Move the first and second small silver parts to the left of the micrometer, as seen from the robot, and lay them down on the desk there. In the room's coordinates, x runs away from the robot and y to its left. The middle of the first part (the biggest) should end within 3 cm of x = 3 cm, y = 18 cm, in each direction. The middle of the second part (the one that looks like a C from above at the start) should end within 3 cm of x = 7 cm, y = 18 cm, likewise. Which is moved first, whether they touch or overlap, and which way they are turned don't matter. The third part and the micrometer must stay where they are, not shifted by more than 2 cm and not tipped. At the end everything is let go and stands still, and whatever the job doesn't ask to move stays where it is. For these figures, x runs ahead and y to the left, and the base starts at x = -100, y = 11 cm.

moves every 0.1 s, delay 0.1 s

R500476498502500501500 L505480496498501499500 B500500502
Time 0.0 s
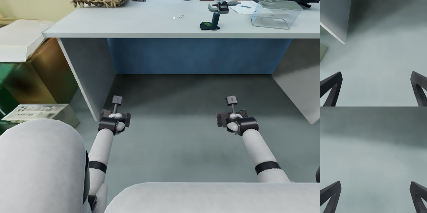C546 R585655384513564575598480500089e574603265 L443655384487565575598521499089e453603265

R498450497505500502500 L510460493497501498500
R499434497507499502500 L514447493497501497500
R502436496506500502500 L514449493497501497500
R501441493504500502500 L513452492496502498500
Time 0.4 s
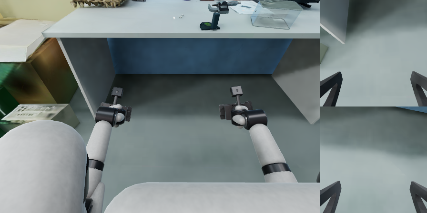C546 R585633383511559580598482499089e577604262 L449639380491570571598517495089e451603265

R498442493504499503500 L510448493497501498500
R498439494506499503500e499500501 L511445494497501498500e501494514
R499438494506499503500e498499505 L512446494497501498500
R498438494505500503500 L515447494497502497500
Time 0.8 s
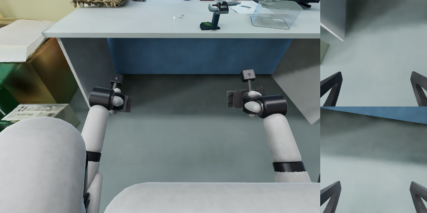C546 R585611380509554584599485499089e578603262 L453620376493574566599516493089e449600269

R498438495505500503500 L513446494497502497500
R496443498506499502500 L513454496498502497500
R497455498505499502500 L506461497
R497463496503499502500 L504466495498500500500
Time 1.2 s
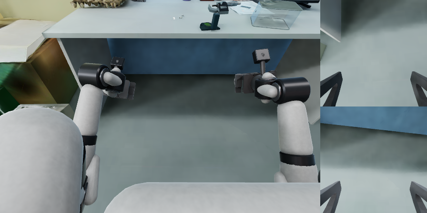C546 R584594379507549587599488499089e578602264 L458605374497576565599512491089e448596274

R498459495503499502500 L505469495499503499500
R498469497503499502500 L503477496497500499500
R499469498503500502500 L505476495496499499500
R498467496e503470494 L507474495498502498500
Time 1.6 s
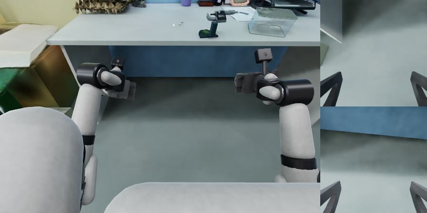C546 R584594377506547588599489499089e578603263 L459606373499577564599511489089e447596274

R499472498e504470492 L505479495496500500500
R501467498503500500500 L506478495498501499500
R502477498 L504484495496499500500
R501473497503500501500 L505479495496499499500
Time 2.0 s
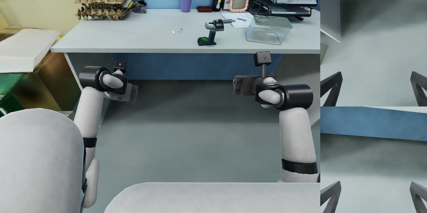C546 R583595377504545589600491499089e578604261 L460609372500578563599510488089e448597273

R500465496503500501500 L507474495498502499500
R500472497 L505479495497500500500
R499468498503500501500 L507477494496500500500
R499465497503499502500 L507474494498501499500
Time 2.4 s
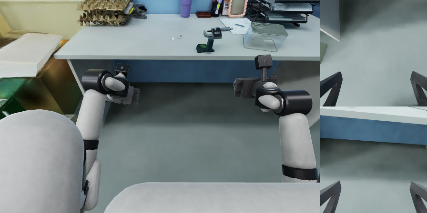C546 R584597376504543590600492499089e578605257 L462612370501580561599509487089e449598272

R499472498 L505478495496500499500
R499467498503500501500 L506475495496500499500
R498465496502500501500 L507473495498502499500
R499472497e502468492 L506479495496500499500
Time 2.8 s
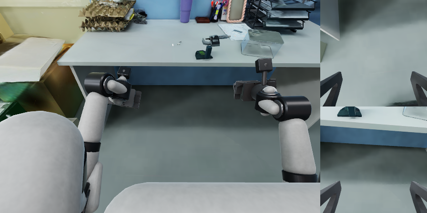C546 R584598375504541591600493499089e577606255 L464615369502581559599508486089e450599271

R499468498503500501500e502468492 L508477494495500499500
R500466496502500501500 L507474494498501499500
R500473497 L505479495496499500500
R501470497503500501500 L506476494496499500500
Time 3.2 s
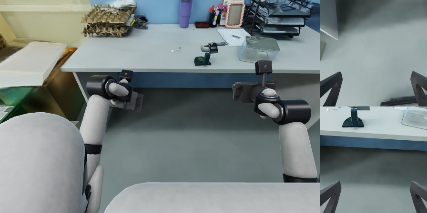C546 R583598374502538593600495500089e577606252 L466617368504582557599506485089e450600270

R500465496503500501500 L507473495498502499500
R500472498 L505479495496500500500
R499468499503500501500 L507475495496499500500
R499464497503499502500 L507473494498501499500
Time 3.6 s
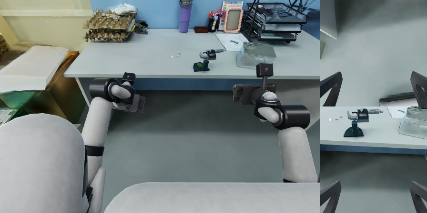C546 R583599374502535594600495499089e577607250 L468620366505583556599505484089e451600270

R499473498 L504479494496499500500
R500470497503500501500 L506475495495499500500
R499465496503500501500 L507473495498502498500
R499473498 L505479495496500500500
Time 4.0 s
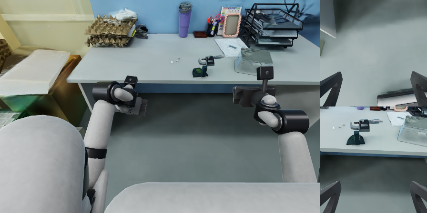C546 R583601372501533594600497500089e576608247 L470622365506584554599503484089e453602269

R498468498503499501500e503467494 L506477494495499500500
R499464497502499502500e503467494 L506475494497501499500
R500473497 L505478495496500500500
R502470498502501500500 L506476495495500500500
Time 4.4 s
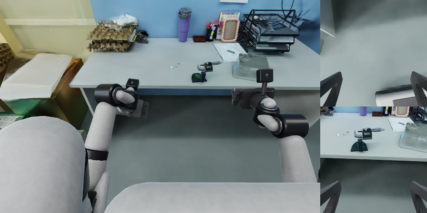C546 R582601372499530595600499501089e576608245 L472625363508585552598502483089e454602268

R500465496503501501500 L507474494498501499500
R501474498 L505478495496499500500
R501471498503500501500 L506476494495499500500
R500479498 L504482496496500500500
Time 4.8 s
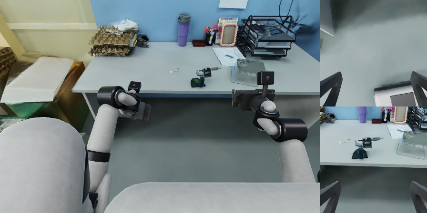C546 R582603371500527596600499501089e576609243 L474628362508586550598501482089e454603267

R500487499 L502489497497500500500
R501495499e503496501 L501496498e500497500
R500497499e504503502 L500497499e499504500
R500498500e503505502 Le499506500
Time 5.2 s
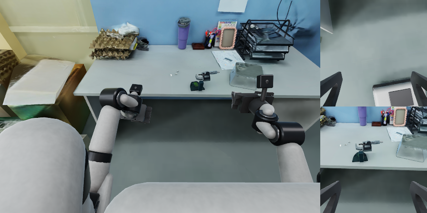C546 R582604371499526596600500501089e576608242 L474630361509587548598500482089e455603267

R501497500e501506503 Le499506500
R501498500e501506503 Le499506500
R501498500e501506503 Le499506500
Re501506503 Le499506500
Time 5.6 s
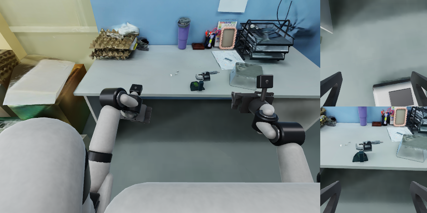C546 R582604371499526597600500501089e576608242 L474630361508588548598500482089e455603267

Re501506503 Le499506500
Re501506503 Le499506500
Re501506503 Le499506500
Re501506503 Le498506500
Re501506503 Le498506500
B504499500
B509497500
B513495500
B516494500
B518493500
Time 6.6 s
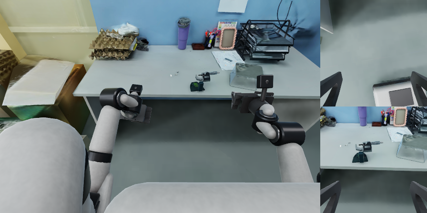C546 R582604371499526597600500501089e576608242 L474631361508588547598500482089e455603267

B518493500
B518493500
B518493500
B518493500
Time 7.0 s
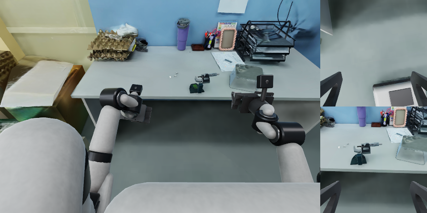C546 R582604371499526597600500501089e576608242 L474631361508588547598500482089e455603267

B518492500
B517492500
B517492500
B517493500
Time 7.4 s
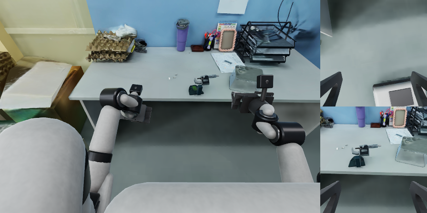C546 R582604371499526597600500501089e576608242 L474631361508588547598500482089e455603267

B518493500
B518493500
B518493500
B518493500
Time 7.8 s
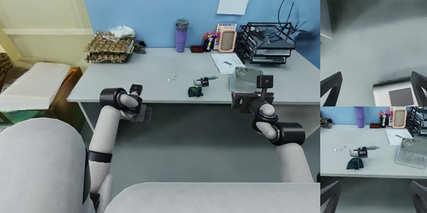C546 R582604371499526597600500501089e576608242 L474631361508588547598500482089e455603267

B518493500
B518493500
B517493500
B517493500
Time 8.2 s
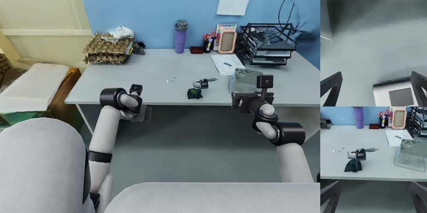C546 R582604371499526597600500501089e576608241 L474631361508588547598500482089e455603267

B517493500
B518493500
B518492500
B518492500
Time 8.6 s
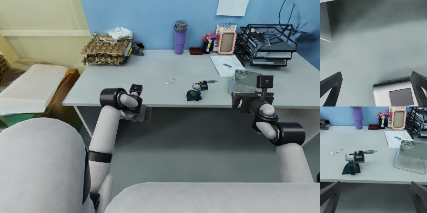C546 R582604371499526597600500501089e576608241 L474631361508588547598500482089e455603267

B518492500
B518493500
B518493500
B517493500
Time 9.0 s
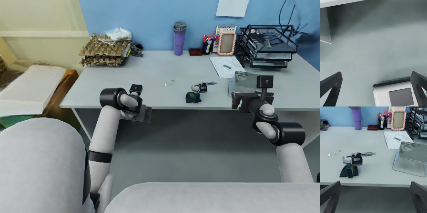C546 R582604371499526597600500501089e576608241 L474631361508588547598500482089e455603267

B517493500
B517493500
B518493500
B518493500
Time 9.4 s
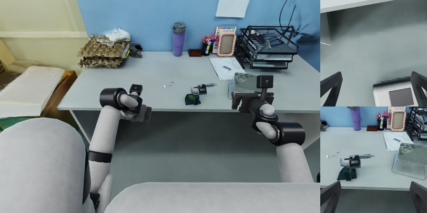C546 R582604371499526597600500501089e576608242 L474631361508588547598500482089e455603267

B518493500
B518493500
B517493500
B517493500
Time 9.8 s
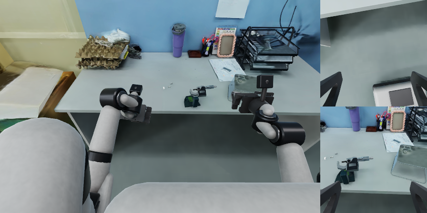C546 R582604371499526597600500501089e576608241 L474631361508588547598500482089e455603267

B517493500
B518493500
B518492500
B518492500
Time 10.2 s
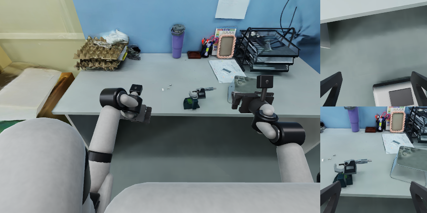C546 R582604371499526597600500501089e576608242 L474631361508588547598500482089e455603267

B518492500
B518493500
B518493500
B518493500
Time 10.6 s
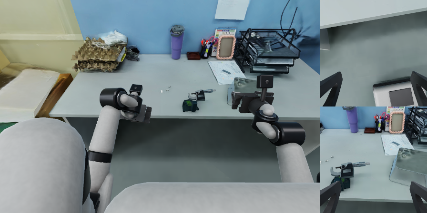C546 R582604371499526597600500501089e576608241 L474631361508588547598500482089e455603267

B517493500
B517493500
B517493500
B517493500
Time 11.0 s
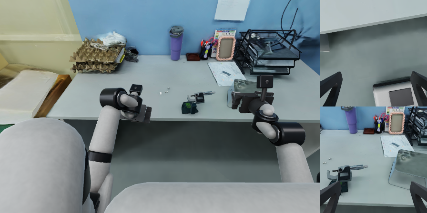C546 R582604371499526597600500501089e576608242 L474631361508588547598500482089e455603267

B518493500
B518493500
B518493500
B518492500
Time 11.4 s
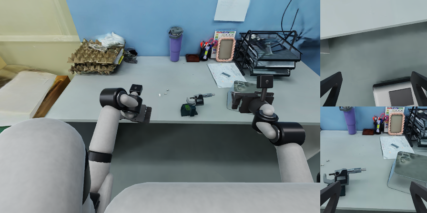C546 R582604371499526597600500501089e576608241 L474631361508588547598500482089e455603267

B518492500
B518492500
B518493500
B517493500
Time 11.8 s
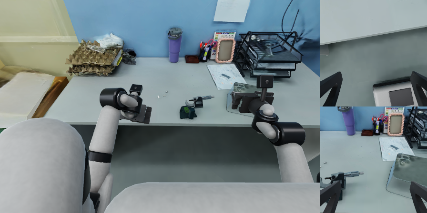C546 R582604371499526597600500501089e576608241 L474631361508588547598500482089e455603267

B517493500
B517493500
B518493500
B518493500
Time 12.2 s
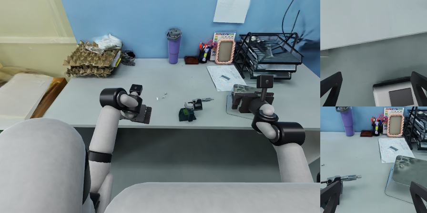C546 R582604371499526597600500501089e576608242 L474631361508588547598500482089e455603267

B518493500
B518493500
B517493500
B517493500
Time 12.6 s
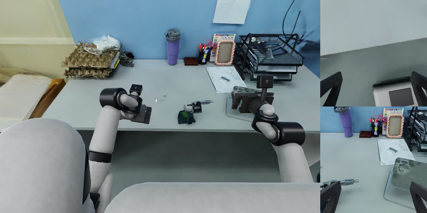C546 R582604371499526597600500501089e576608241 L474631361508588547598500482089e455603267

B517493500
B518493500
B518493500
B518492500
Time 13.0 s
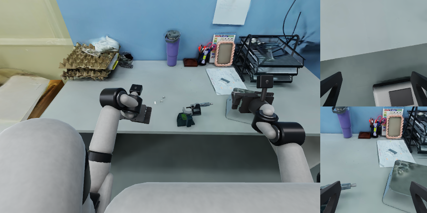C546 R582604371499526597600500501089e576608241 L474631361508588547598500482089e455603267

B518492500
B518492500
B518493500
B518493500
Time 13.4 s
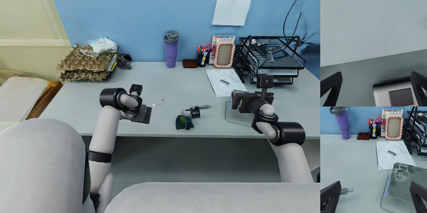C546 R582604371499526597600500501089e576608242 L474631361508588547598500482089e455603267

B517493500
B517493500
B517493500
B518493500
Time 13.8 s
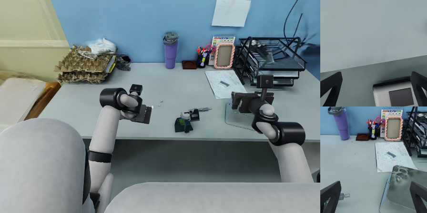C546 R582604371499526597600500501089e576608242 L474631361508588547598500482089e455603267

B518493500
B518493500
B518493500
B517493500
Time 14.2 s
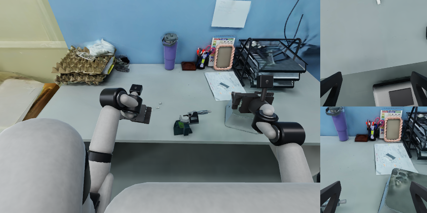C546 R582604371499526597600500501089e576608241 L474631361508588547598500482089e455603267

B517493500
B517492500
B518492500
B518492500
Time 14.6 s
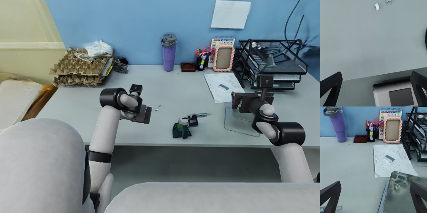C546 R582604371499526597600500501089e576608242 L474631361508588547598500482089e455603267

B518493500
B518493500
B518493500
B518493500
